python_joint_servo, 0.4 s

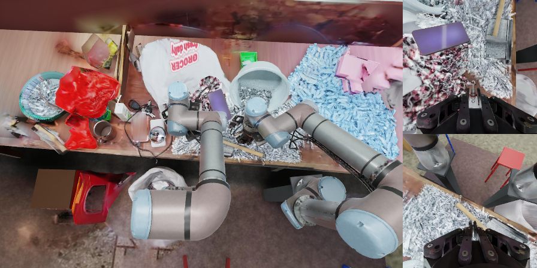R joints 117 -93 124 -108 -88 10, 254 39 109, -20 -6 -98, -30 95 0, 6. L joints 83 -94 129 -124 -91 -86, 402 337 98, 0 0 -100, -98 18 0, 21. Camera 10 283 1208, 27 -2 -96, -9 -100 0
right.servo_j([2.034, -1.625, 2.159, -1.889, -1.530, 0.171])
right.gripper.move(0.006)
left.servo_j([1.457, -1.642, 2.252, -2.172, -1.580, -1.496])
left.gripper.move(0.021)

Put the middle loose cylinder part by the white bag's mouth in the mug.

right.servo_j([2.057, -1.623, 2.134, -1.867, -1.525, 0.194])
right.gripper.move(0.000)
left.servo_j([1.479, -1.657, 2.245, -2.151, -1.579, -1.474])
left.gripper.move(0.000)
